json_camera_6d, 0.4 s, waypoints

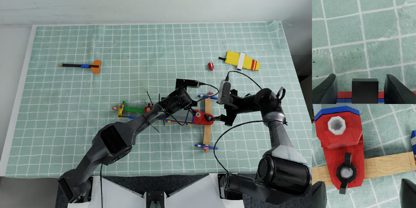R 254 26 855, -44 17 88, 26 -91 31, 66. L 98 -3 916, 7 9 99, 99 11 -8, 41. Camera 928, 0 -36 -93
{"right": {"position": [0.254, 0.026, 0.855], "rotation": [-0.859, -0.367, -0.357, 0.262, -0.914, 0.309], "gripper": 0.066}, "left": {"position": [0.098, -0.003, 0.916], "rotation": [0.117, -0.990, 0.079, 0.991, 0.111, -0.078], "gripper": 0.041}}

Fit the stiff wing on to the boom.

{"right": {"position": [0.278, -0.011, 0.836], "rotation": [-0.818, -0.499, -0.285, 0.454, -0.866, 0.212], "gripper": 0.057}, "left": {"position": [0.061, -0.048, 0.916], "rotation": [-0.050, -0.995, 0.082, 0.994, -0.057, -0.088], "gripper": 0.036}}
